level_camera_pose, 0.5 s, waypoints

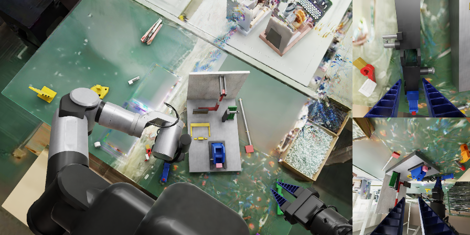R 318 922 37, -42 72 56, -71 12 -69, 27. L -31 1105 152, -1 100 -5, 98 0 -22, 41. Camera 1130, 0 96 28, 100 0 0
R580731259458572556429512431027 L492776288499600495598500478041

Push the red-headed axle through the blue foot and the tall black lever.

R579731259458572556429512431028 L493767288500600496597499475036
